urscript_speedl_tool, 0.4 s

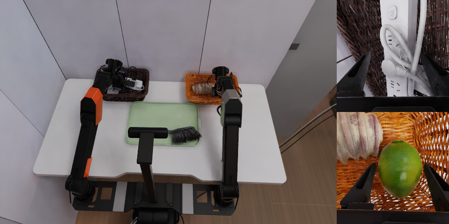R 312 1037 822, 30 85 43, 95 -28 -10, 77. L -239 1017 896, 22 77 60, -26 64 -72, 79. Camera 1090, 0 83 56, 100 0 0

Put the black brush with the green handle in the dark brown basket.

speedl(in_tool([0.006, 0.000, -0.020, 0.00, 0.00, 0.00]), a=5) # right
rq_move(50) # right
speedl(in_tool([0.003, -0.001, -0.025, 0.01, 0.00, 0.00]), a=5) # left
rq_move(45) # left
